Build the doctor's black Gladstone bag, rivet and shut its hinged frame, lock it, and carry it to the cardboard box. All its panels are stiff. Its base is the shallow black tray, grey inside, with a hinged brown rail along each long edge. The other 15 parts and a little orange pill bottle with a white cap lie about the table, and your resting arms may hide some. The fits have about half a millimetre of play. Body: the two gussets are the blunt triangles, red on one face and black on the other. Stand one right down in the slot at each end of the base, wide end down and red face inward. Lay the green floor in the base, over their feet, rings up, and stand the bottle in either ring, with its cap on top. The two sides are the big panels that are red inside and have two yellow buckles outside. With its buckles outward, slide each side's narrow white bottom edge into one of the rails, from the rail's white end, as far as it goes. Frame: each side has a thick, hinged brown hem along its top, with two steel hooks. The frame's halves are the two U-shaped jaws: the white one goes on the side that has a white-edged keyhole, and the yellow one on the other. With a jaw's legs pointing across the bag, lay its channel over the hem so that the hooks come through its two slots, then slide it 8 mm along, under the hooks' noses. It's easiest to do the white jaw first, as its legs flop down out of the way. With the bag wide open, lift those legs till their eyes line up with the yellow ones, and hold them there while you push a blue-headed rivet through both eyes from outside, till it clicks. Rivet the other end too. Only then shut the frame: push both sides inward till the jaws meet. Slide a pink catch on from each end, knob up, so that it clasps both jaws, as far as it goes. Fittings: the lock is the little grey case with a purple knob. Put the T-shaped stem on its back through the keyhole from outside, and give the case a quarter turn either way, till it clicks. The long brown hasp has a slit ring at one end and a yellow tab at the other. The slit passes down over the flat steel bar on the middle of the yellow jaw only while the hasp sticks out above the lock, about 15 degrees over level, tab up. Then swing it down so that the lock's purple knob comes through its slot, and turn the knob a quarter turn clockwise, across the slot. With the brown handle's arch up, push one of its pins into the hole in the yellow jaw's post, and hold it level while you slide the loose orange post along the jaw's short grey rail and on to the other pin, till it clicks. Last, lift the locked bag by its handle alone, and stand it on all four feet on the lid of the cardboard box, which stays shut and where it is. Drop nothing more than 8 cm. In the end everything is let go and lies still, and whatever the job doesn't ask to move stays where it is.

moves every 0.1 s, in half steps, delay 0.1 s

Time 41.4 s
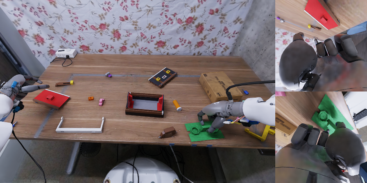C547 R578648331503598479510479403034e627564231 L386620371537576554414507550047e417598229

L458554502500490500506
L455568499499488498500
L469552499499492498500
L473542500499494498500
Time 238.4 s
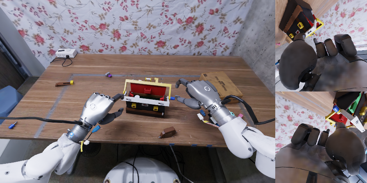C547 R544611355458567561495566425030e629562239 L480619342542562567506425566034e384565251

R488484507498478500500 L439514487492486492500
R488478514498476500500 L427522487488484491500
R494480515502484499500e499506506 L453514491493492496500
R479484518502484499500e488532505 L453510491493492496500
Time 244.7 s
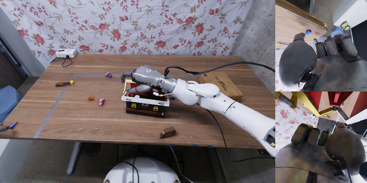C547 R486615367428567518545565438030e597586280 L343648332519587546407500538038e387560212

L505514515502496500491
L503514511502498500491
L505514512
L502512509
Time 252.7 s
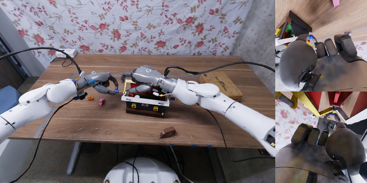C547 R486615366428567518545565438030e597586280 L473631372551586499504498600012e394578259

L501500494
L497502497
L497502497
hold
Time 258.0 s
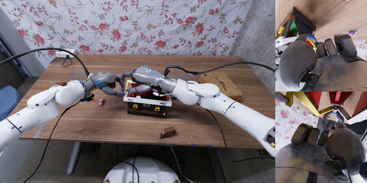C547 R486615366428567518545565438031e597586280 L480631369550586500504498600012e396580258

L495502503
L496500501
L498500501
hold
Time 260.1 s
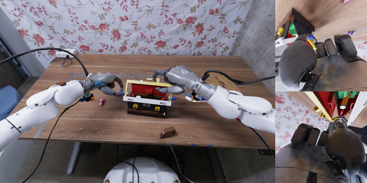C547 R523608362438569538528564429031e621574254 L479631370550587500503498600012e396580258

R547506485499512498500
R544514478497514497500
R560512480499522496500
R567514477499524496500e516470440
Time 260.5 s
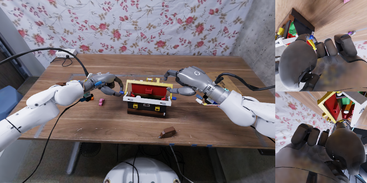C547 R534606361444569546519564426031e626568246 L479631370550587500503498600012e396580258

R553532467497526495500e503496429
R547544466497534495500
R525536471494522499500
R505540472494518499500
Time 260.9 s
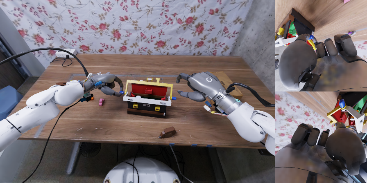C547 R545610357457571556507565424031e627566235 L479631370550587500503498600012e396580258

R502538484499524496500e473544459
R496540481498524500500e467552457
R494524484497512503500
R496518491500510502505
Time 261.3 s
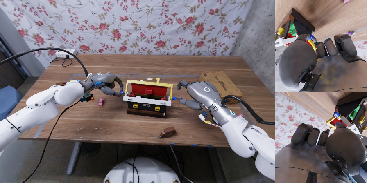C547 R546617354466572561497564423031e623572228 L479631370550587500503498600012e396580258

R499518494500512498505
R496522491498512500500
R496516493500510500500
R497514495500510500500
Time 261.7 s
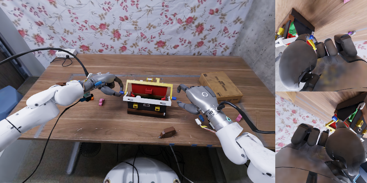C547 R546620353472572563492564424034e620576225 L479631370550587500503498600012e396580258

R497514495500510500500
R497514495500510500500
R497510495500506500500
R499506498
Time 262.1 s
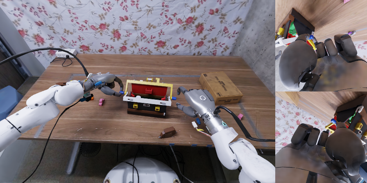C547 R546623352477572565487564425034e616580223 L479631370550587500503498600012e396580258

hold
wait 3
R497512514
R496522524
R496522526
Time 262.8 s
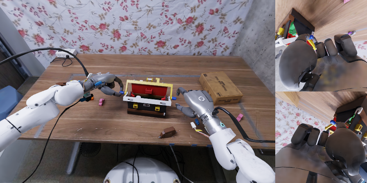C547 R546625353477572565487564425034e615582224 L479631370550587500503498600012e396580258

R494516523
R493510519
R494508515
R497506512
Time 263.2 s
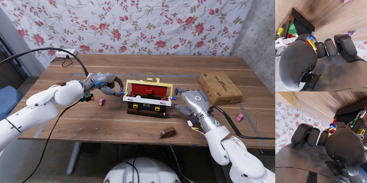C547 R545629357477572565487564424034e613585227 L479631370550587500503498600012e396580258

R496508509
R496510509
R493510511
R496506509
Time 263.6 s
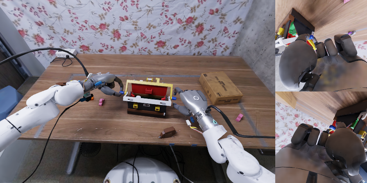C547 R545631359477572565487564425034e612586228 L479631370550587500503498600012e396580258

R497502505502498500464
R498500501502498500464
R500500500500500500491
R500500498500500500492
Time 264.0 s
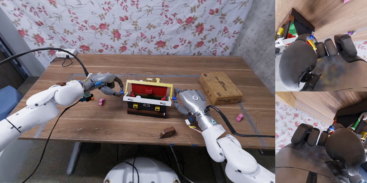C547 R544631360477571566488565425011e611587229 L479631370550587500503498600012e396580258

R499500498500500500492
R500500498
R500500498
hold
R500500500
hold
L504500499
L506500499
L509500498
L511498498
R498500500 L511498497
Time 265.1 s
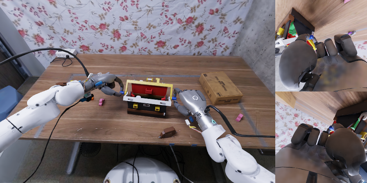C547 R544631360477572566487565425011e611587229 L480631370550587500503498600012e396581258

R496500501 L509498498
R496500501 L509498498
R494500501 L509500498
R494500501 L509498496
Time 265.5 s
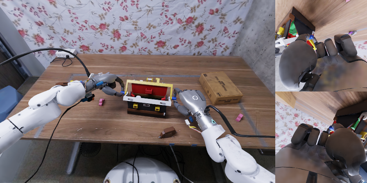C547 R544631360477571566487565425011e611587229 L481631370550587500503498600012e396581258

R492500500 L509498496
R492500500 L509498496
R492500500 L509500496
R492500498 L509498496
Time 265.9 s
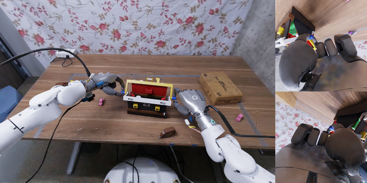C547 R544631361478571566487565425011e610588229 L481631370549587501502498600012e397581258

R492500498 L509498496
R492500498 L509498496
R492500498 L509498496
R494500499 L507498496
R494500499 L507498496
R492500498 L507498496
R492500498 L507498496
R494500499 L507500496
R495500497 L507500496
R490500498 L510498494
R488500499 L512500495
R486500499 L514500495
R484500498 L516498494
R484498496 L514498491
R484498496 L514498491
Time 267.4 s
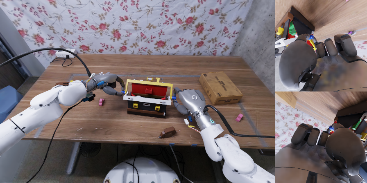C547 R544631361479572566487565425011e610588229 L481632371549587501501498600012e397582258

R484498496 L514498491
R484498496 L514496491
R485498494 L514496491
R485498494 L514498491
R485498494 L514498491
R485498494 L514496491
R485498494 L514496491
R485498494 L514496491
R485498494 L514498491
R485498494 L514498491
R489498495 L510498494
R494500499500498500492 L505498497500502500491
R500500500500500500492 L500500500
R502500500 L498500500
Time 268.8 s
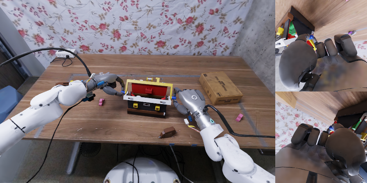C547 R544631361479572566487565425011e610588230 L481632371549587501502498600012e397582258

R502500499 L496500499
R504500499 L494500501
L496500501
L496500501
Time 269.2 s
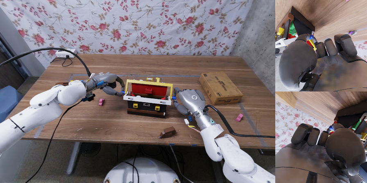C547 R544631361478572566487565425011e610588229 L481632370549587500502498600012e397581258

L496500501
L496500501
L496500501
L496500501
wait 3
R504500501 L496500501
R506500499 L495500503
R504500499 L496500501
hold
hold
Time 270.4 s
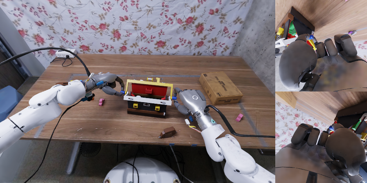C547 R545631361478572566487565425011e610588229 L480631370549587501503498600012e397581258

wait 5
R496500501 L504500501
R491500502 L508500500
R489500503 L513500499
R487498503 L515500497
R487498501 L515498495
R490498500 L511498497
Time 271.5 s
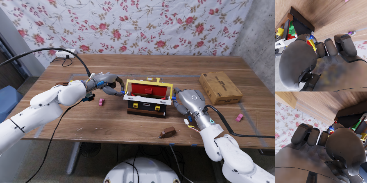C547 R544632361479572566487565425011e610589229 L481632371549587501502498600012e397581258

R492498500 L509498498
R492498500 L509498498
R492498500 L509498498
R492498500 L509498496
R494498499 L509498496
R494498499 L507498496
R492498498 L507498498
R492498498 L507498498
R494498499500498500522 L507498496500500500522
R494498499500498500522 L507498496500500500522
R492498498500498500516 L507498496500500500515
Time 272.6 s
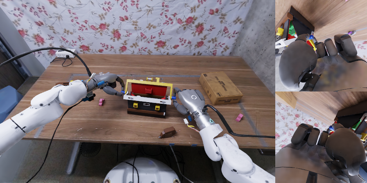C547 R543632361478572566487565425025e609589230 L482631370549587501502498600026e397582258

L498504500
hold
hold
hold
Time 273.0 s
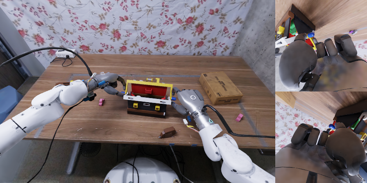C547 R543632361478572566487565425027e609589230 L482631371549587501502498600028e397582258

hold
hold
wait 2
R507478481 L485476501
R513458462 L471450499
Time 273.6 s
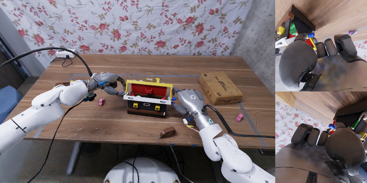C547 R543630360478572566487565425027e611586229 L482631370549587500502499600028e396580258

R535450467489498503500 L465424500508504502500
R554458482476496507500 L468416496515508506500
R565462512472494506500 L487426487522514511500
R562472531470492505500 L500436482528516513500
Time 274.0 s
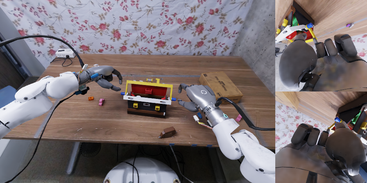C547 R550622357474577558486556418027e619578227 L478617369547588504506492600028e392576256

R548484530479494501500 L504458484520512509500
R551480535479496501495 L504460482518512511495
R555484538470494507495 L506450483524516512495
R554476540481496504500 L507454487520514509500
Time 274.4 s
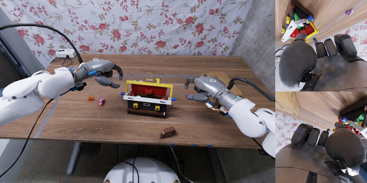C547 R559619362466587536489534407025e626567233 L480606364542590515519476595026e387569254

R557472545481496504500 L503458486520512509500
R556480542470494507500 L509452481526516512500
R552476541481498502500e501498537 L508462485519512509500
R546470548483498504500e496508544 L505470487520512509494
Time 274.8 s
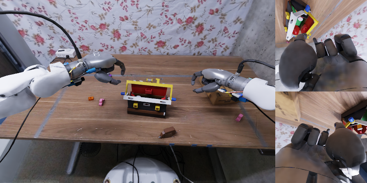C547 R568617368463590521491519402025e629562241 L482599362538590523528465589026e385565253

R539478544471498511500 L509468481526518512494e497494489
R548474559467502510494 L514474475530522513495e499500485
R537468560469502511494 L513482479530518511500
R518476554468502513495e476516591 L514498477530518511500
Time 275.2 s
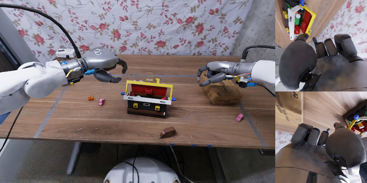C547 R575616374457590499492496400020e627563253 L484594358534587535542453577018e384563251

R506480553468506515500 L514510475530520513500
R486486548468508515500 L512528474530522513495e507518487
R475492543468510515500 L514542475530522513495e512526486
R463498536468512515500 L513556479528518511500
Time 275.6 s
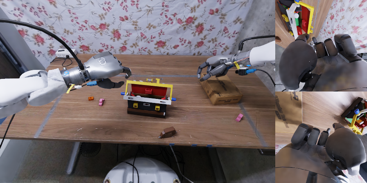C547 R576617381450584478490469405016e622566269 L487597353533581549558442557013e384564249

R455504532468514515500 L514564477528518511500
R449508525470514515495 L514572477526518510500
R446512520472514514495 L513574479522516509500
R457510514479510509500 L510556486515512508500
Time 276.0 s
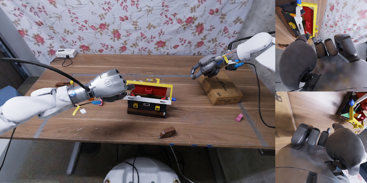C547 R567620386438571465484445418010e614568282 L491612347533571561570438534012e387570247

R454512510480510507500 L509552488517512506500
R451518509475514508500 L511558490525514508500
R451518507479510509500 L510558486519512509500
R447518506479510509500e473492535 L512556486517512508489
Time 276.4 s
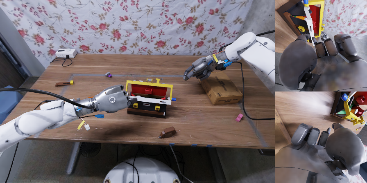C547 R558623387432561460482433428010e608568289 L493624344535565567577439519012e390575247

R445522507475514508500e470490538 L511558490521514507489
R453520507478512505500 L511556490517512506500
R444518509478514507500 L511542515509508504500
R435524507473518510500 L509530539506504501500
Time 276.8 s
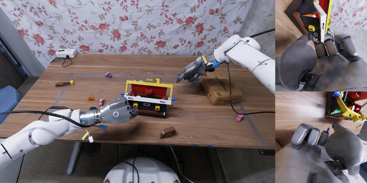C547 R551627388426553458478423440010e602568295 L494633342538559571580441506000e393579247

R446518503479512509500 L505514540
R444518503479510509500 L503502523
R439524506473516510500 L500496510
R446520503478512507500 L499498506
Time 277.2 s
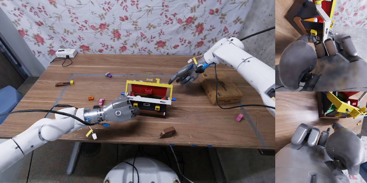C547 R541632389419542458478413456010e594567301 L496637347538558572581441505000e397583251

R448516502482510508491e458484531 L499498504
R453514505482512508491e458480529 L499498504
R458520502483510504500 L497498503e494492509
R462512503486508505500 Le492490508
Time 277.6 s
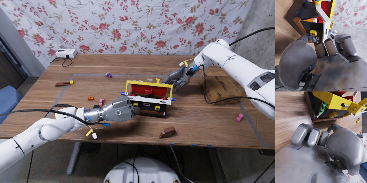C547 R531636389414532459479407470000e585565307 L496636347539558572580441504000e397583251

R472510495491506504500
R484510488495504503500
R490510483
R494512482496502501500
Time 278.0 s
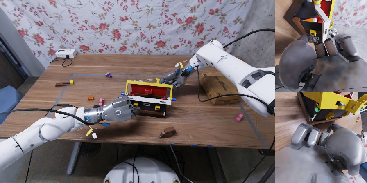C547 R526638388413529460480405475000e581565308 L496636347539558572581441504000e396582252

R496512483
R493510486
R493510486
R497510487
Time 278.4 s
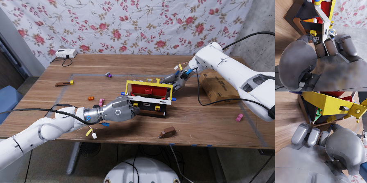C547 R525639385413528460480405477000e583568306 L495636347539558572581441504000e396582252

R500506492
R501504496
hold
hold
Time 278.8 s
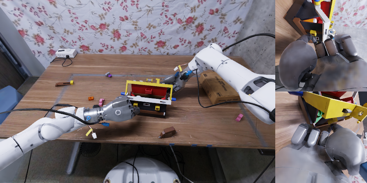C547 R525640384412528460480405477000e584569305 L495636347539558572581441504000e396582252

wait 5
R500498490498502501500 L502500507
R500494482 L503500515
R503486480 L506498520
R506478483 L507494520
R509472488 L507494520
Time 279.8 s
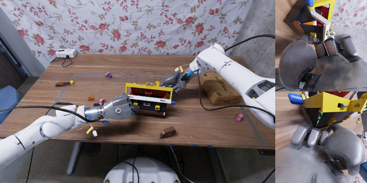C547 R525638381412527461480404479000e587570303 L495636350538558572581441505000e397582254

R509470490 L507494520
R506476485 L507494520
R504482482 L506494518
R501492486 L505494514
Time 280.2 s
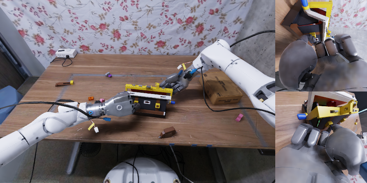C547 R527633379412527461480404479000e591571301 L496636353538558572581441505000e398583256

R499498485 L506496510
R497500485 L504498507
R498502483 L504498507e499494512
R499502487 L504498507e497494512
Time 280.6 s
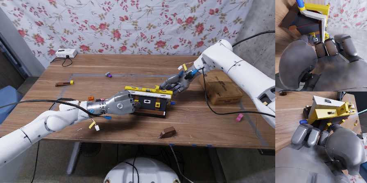C547 R527632376412527461481404478000e593572299 L497636355538558572581441505000e399584258

R497504487 L502500507
R495506485 L500502508
R495506486e509498496 L501502506
R495506488e506496499 L501502504
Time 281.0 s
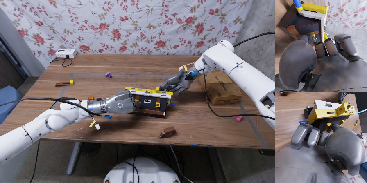C547 R527632375411527463480405477000e594573297 L497636356539558572580441504000e399583260

R497506489 L499502504
R494506490 L499502504
R494506490 L499502504
R494506490 L499502504
R494506490
R494506490
R503490513499498498514 L492484482498496500514
R514472534501498496505 L483466459496494501506
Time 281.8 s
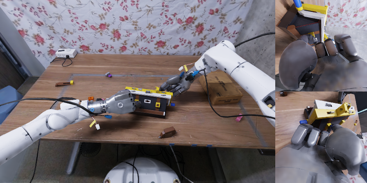C547 R527632375412527462480404478001e596571297 L497635356538558572580441506001e397582258

R539464526509498490506 L473462465488492499506
R558460506514498485500 L466474486482488498500
R569468486515498481500 L462476505480484497500
R548484489510500486500 L479484501488492499500
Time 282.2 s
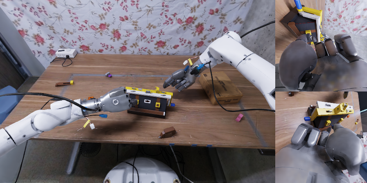C547 R535626378414535462474407473005e599567298 L492629352534564569578440517006e392577254

R544486486509498488506 L481486502490492500506
R554484480512498484506 L476482507484488498506
R572478476515500479500 L469474511480484497500
R549486483510500486500e541478475 L478482507488490499500
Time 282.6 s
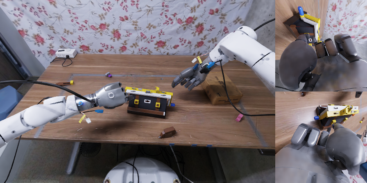C547 R547622374420549466463414465010e608565292 L486624355528572564575442532010e389572253

R545488482509498488508e539474474 L480486506490492500508
R559484479512498482508 L476486507484488498508
R573476478515498479500 L469478511480486497500
R547486483507498487500 L480484506488492499500
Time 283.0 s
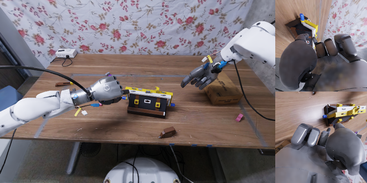C547 R556619371424558469456420459017e615561286 L482621356525577559571444542017e387569253

R547494483510500486508 L480490507490490500507
R559494479512498482508 L475492508484486498507
R573494472513498479500 L469490511480486497500
R550498481510500486500 L480494506488492499500
